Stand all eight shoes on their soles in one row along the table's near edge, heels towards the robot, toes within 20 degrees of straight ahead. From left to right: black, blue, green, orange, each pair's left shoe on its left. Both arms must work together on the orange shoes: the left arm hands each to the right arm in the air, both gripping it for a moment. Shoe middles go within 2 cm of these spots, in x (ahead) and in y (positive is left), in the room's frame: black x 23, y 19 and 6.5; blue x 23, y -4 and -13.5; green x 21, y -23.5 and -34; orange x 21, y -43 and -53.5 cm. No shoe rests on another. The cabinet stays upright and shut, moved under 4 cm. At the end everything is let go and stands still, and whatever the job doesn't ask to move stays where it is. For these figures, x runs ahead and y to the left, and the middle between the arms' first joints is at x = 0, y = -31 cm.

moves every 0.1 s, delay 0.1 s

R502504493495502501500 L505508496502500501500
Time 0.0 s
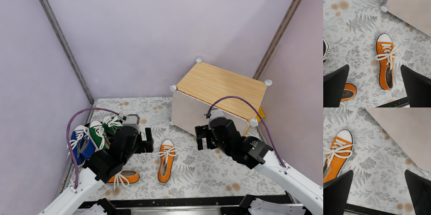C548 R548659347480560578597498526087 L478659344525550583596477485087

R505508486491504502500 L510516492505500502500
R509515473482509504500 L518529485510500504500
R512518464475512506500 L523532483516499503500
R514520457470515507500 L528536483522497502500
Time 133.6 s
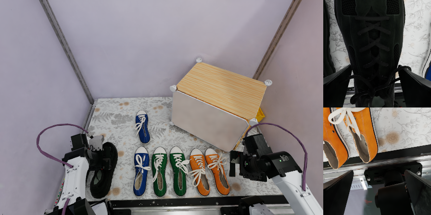C548 R585684313502594533599504484086 L424702330508591541599489503077

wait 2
L492507502500500500490
L485514503501500501490
L485520503
L490523502501500501490
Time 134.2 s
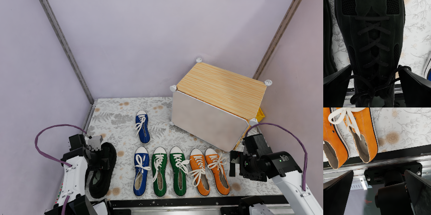C548 R585684313502594533599504484086 L422703330508591541599489504077

L498520499
L501515498499501499490
L501511499
L501510499
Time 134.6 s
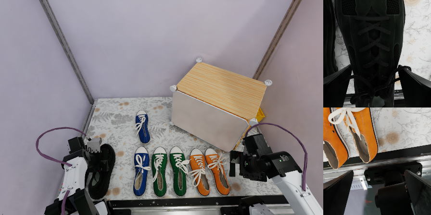C548 R585684313502594533599504484086 L420708330507591541599490504077

L502511498
L502511496
L503509496498500499514
L502508496498500499510
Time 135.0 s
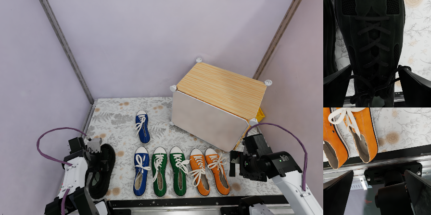C548 R585684313502594533599504484086 L420709330507591542599490504077

L502507497499500499510
L503507495
L503508493497500499500
L503508492496500499500
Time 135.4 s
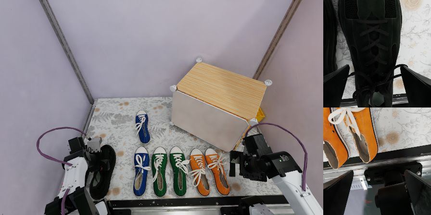C548 R585684313502594533599504484086 L419709332507590544599490503086

L503507492496500499500
L501494494497500500500
L499482495
L503463505
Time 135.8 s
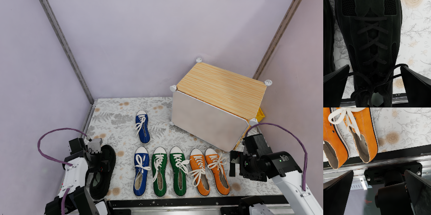C548 R585684313502594533599504484086 L420710330508590542599489503086

L505444517501499502500
L520445542504497504500
L536461555504494504500
L547480561501491503500
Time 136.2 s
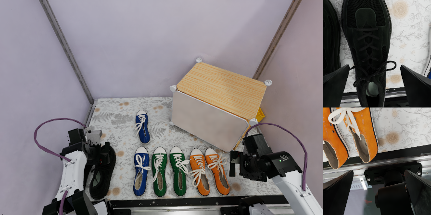C548 R585684313502594533599504484086 L423698338508589544600491500086

L545488568502486503500
L540483578507483505500
L539478585511483506500
L540475588513483506500
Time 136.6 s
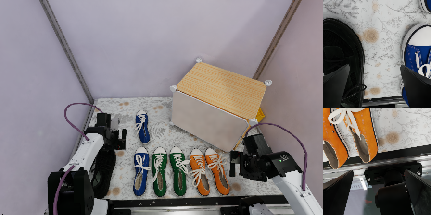C548 R585684313502594533599504484086 L440698355506591540600493501086

L541476587513484505500
L542477585512484505500
L543477583512485505500
L540483576510486505500
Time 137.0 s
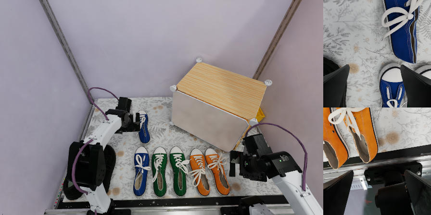C548 R585684313502594533599504484086 L454695382499588547600497509086

L537490566508487506500
L522507543505488505500
L510521525503490505500
L499522509502492504500
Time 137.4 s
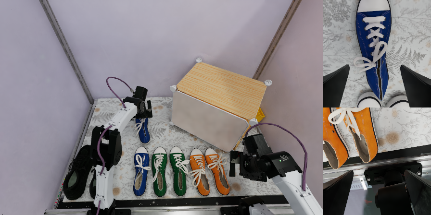C548 R585684313502594533599504484086 L467697402493585552599499515086

L498516508504493503500
L497509507505494503500
L498503508505495502500
L498499508505496502500
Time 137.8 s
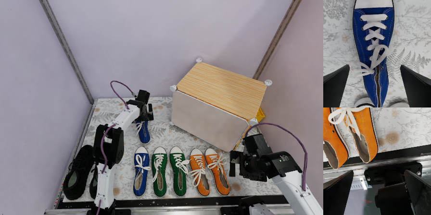C548 R585684313502594533599504484086 L467702402491586551598500517086

L498498507504496502500
L498498506504496502500
L498499504503496503500
L497499504503496502500
